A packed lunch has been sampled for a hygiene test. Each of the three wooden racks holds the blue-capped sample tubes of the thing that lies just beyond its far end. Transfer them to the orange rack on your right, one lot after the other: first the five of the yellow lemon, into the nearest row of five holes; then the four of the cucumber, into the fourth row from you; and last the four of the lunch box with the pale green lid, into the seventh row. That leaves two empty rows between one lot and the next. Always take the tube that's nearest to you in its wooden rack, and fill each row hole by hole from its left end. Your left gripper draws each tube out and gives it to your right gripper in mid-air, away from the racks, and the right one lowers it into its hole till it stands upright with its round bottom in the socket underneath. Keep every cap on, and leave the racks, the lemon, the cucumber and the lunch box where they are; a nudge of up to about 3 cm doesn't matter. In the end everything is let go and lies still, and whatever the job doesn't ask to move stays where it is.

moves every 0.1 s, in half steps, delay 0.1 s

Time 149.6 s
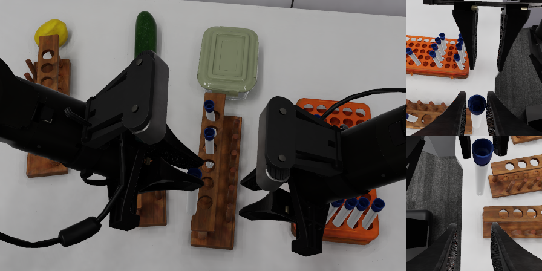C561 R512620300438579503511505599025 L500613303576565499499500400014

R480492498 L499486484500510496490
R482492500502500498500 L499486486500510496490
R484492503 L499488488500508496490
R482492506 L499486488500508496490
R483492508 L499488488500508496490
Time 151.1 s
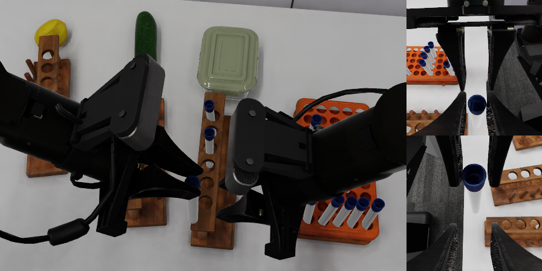C561 R506619300439579503510504599025 L499611300578563492490500400014

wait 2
R490500501502498500500
R482498502
R472498503
R468500503
R468500503
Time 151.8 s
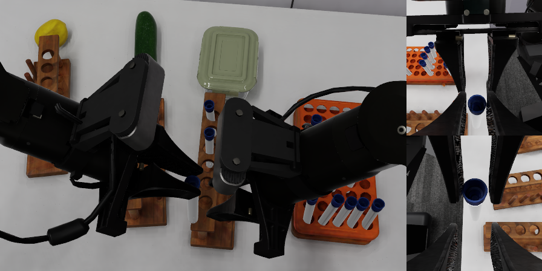C561 R503619300439580503509503600025 L499611300578563493491500400014

R472500505
R480500504
R486500503
R494500501502500500482
R498498500500500500482
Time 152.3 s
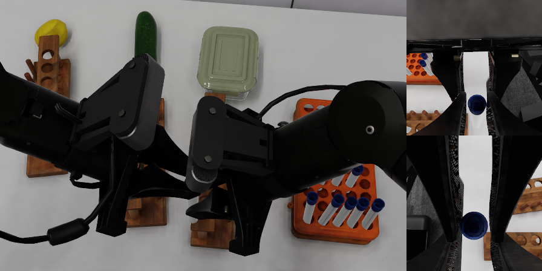C561 R498620300440580503509503600020 L499611300578563493491500400014

R500498500500500500493
hold
hold
hold
L500500500500500502516
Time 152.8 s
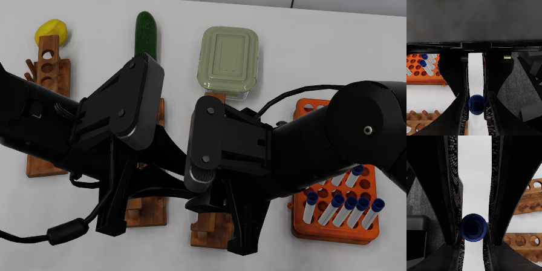C561 R498619301440580504509503600012 L499611300578563493491500400014

L498498500500500502516
L498500500498500500511
R504502498 L496502500
R524502502 L490506503498492504500
R543502504 L484510505498484504500
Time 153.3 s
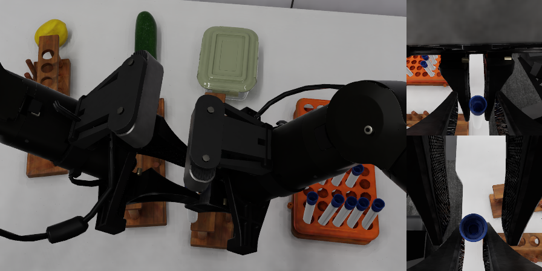C561 R498619301440580504510503600012 L499610300578562493491500400029

R564502516500504500490 L481518512499476508500
R576500523500508500490 L480530522499472510500
R575500525498510500490 L482532526499470510500
R571502532498510500490 L486536525499470508500
R570504536498510500490 L490536525499470508500
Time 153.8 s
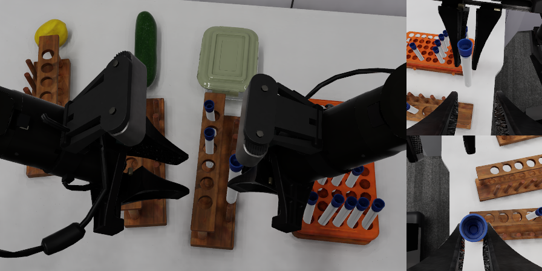C561 R511619308441580508516502599012 L495613303576565504506499400029

R570504540498510500490 L491538529501470508500
R547504528498506502490 L492528521501478506500
R543504534500508502490 L494528523501478506500
R548506542502510502490 L494532525500474504500
R559506553502514502490 L495538529500470504500
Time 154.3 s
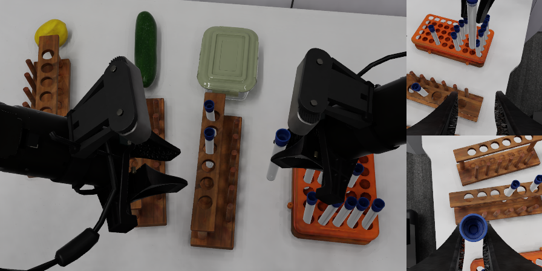C561 R523620316442581513524502597012 L494618308571568516523499403029

R542504538502510502490 L494530523500478504500
R540506541500508500490 L496530524502478504500
R545508548500510500490 L499536528502476502500
R555512557502512500490 L499544534502470502500
R542510540502508500490 L498536526500478502500
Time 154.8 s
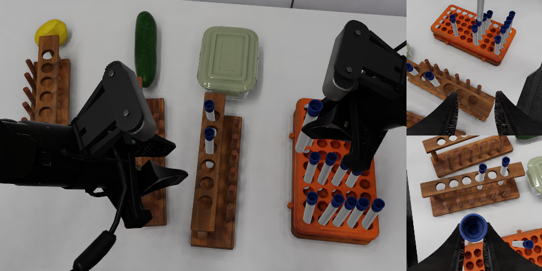C561 R534622326444581520534500594012 L493623312567569528539499408029

R540514543500508500490 L501540528500478502500
R545516550500510500490 L501546532502476500500
R554522561500512500490 L501554538502472498500
R540516543500508500490 L503544530504480500500
R536526541498504502490 L505546536506480497500
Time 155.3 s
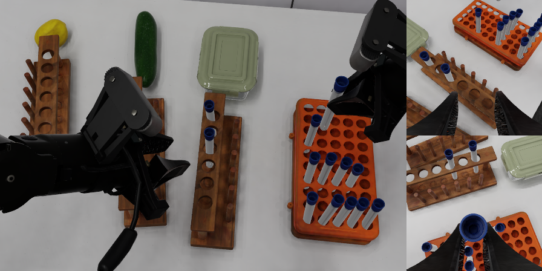C561 R543626336447581523541501591012 L492630318562568539554499416029

R536534545498502502490 L508554541508480495500
R543544554496502502490 L508564549509476493500
R530532539 L507548535508484495500
R514544521 L513544537507488491500
R503552508 L518544539509490489500
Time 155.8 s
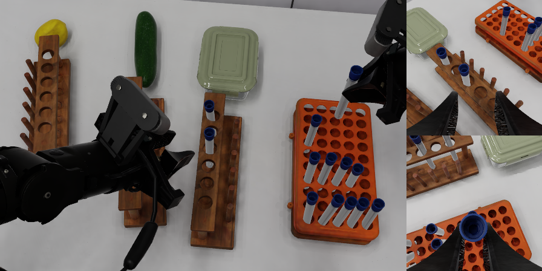C561 R551633345447582522544504590012 L493639326558564550566500424029

R499558506 L520548538509494489500
R501558506 L519544532509498489500
R500546504 L514532523507498491500
R500538502 L514524521507500493500
R500532500 L514520517506500495500
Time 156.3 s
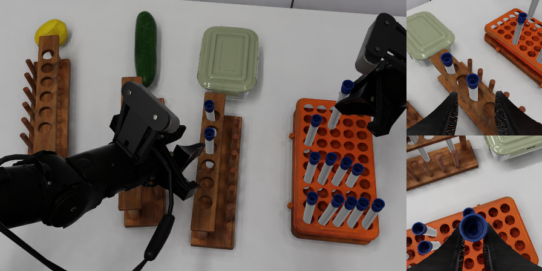C561 R551643346447582522543504590012 L496646333559558556569500428029

R500528498 L513520515
R500526498 L515514515
R498524498 L515510515504502498500
R498518496 L511506511
R498518496 L511506511
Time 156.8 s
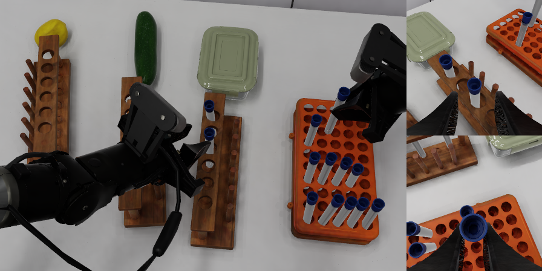C561 R551647347447582522543503590012 L498650335559557557569500428029

R498520496 L513508511
R498520496 L513508511
R498516496 L509506507
R498510496 L507502505
R498506496 L506502503
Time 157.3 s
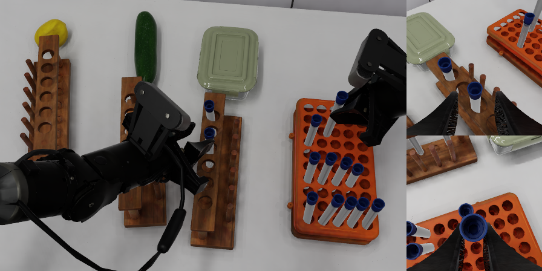C561 R551650347447582522543503590012 L499651336559557557569500428029

R498506496 L506502503
R500506496 L504502504
R500504498 L504502502
hold
hold
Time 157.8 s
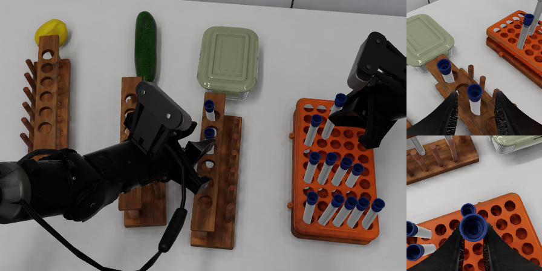C561 R550650346446581522543504590012 L499651337560556557569500427029

hold
hold
R502508500 L500504502500500498500
R502516500 L501508506498498496500
R502522500 L503510510498496496500
R502524500 L507512511496496496500
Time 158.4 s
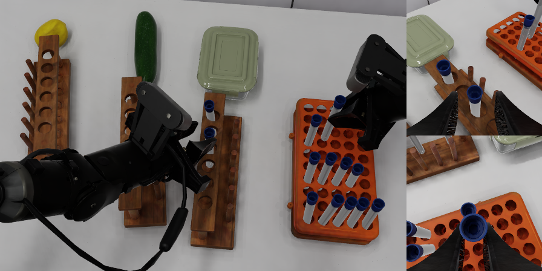C561 R550652346446581522543504590012 L500652337560555557569499428029

R502528502 L511512515
R502532502 L511510515
R502538502 L509508513
R502544502 L507506509
R502540502 L505504506502498500493
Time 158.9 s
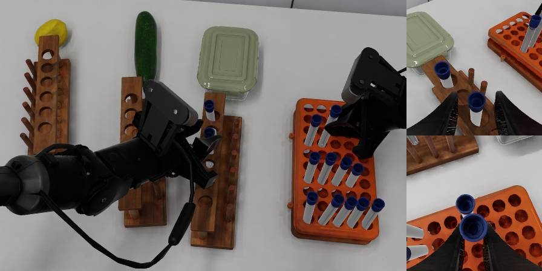C561 R550659346446581522543504590012 L502654340560556557570497429029

R502534502 L502502504502498500493
R502524502502502500507 L500500502500500500482
R502516502 L498498502500500500485
R502508502500500500514 L500500500500500500493
R502502502500500500508 L500500500500500500494
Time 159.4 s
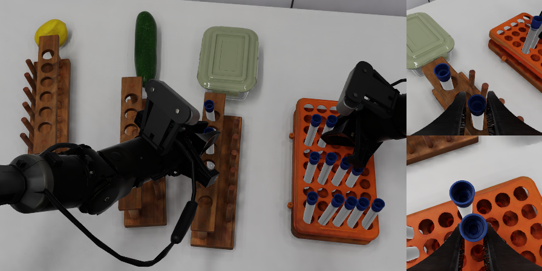C561 R550665346446581523544503590014 L502654341560555558570497429015

L500500500500500500494
hold
hold
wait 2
R500496500500500500505 L500492500
R500496500500500500505 L500484500
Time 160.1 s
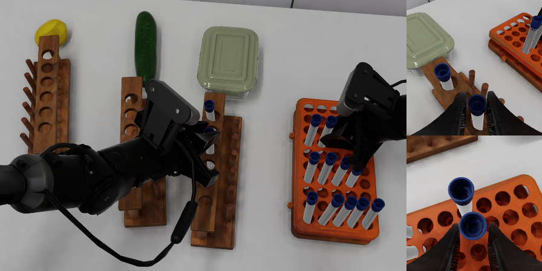C561 R551666346446581523544504590021 L502654341560555558570497429015

R510480495 L500460500
R517464492 L498436498
R518434480 L498406498
R514408473502496500500 L498392498
R492396457500490500500 L495388490498502502490
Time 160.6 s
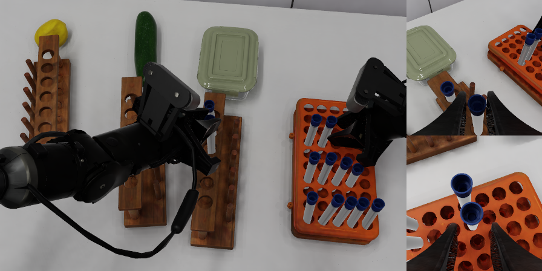C561 R553660345447581523544504590024 L503644341560555558570498429015

R475394444500486500500 L494388482498504502490
R456404432498484500500 L490404461495514509490
R463438449498488500500 L494436456495518509490
R455448442498486500500 L496442432491530511490
R452456436496486500500 L495452426489534509490
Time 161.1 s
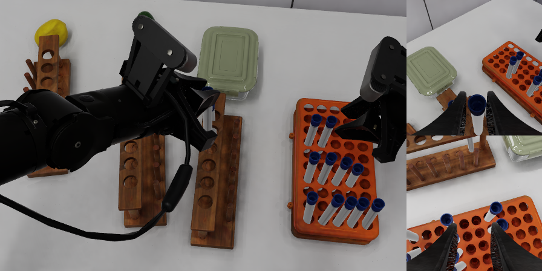C561 R549641337444580521538502592024 L502625338562557554566499425014

R445454429496484500500 L493456424491536511490
R448460432496486500500 L494466434495534509490
R448464432496488500500 L492474438495534507490
R448466430496488500500 L491478441496534504490
R450470434496488500500 L493478442496532502490
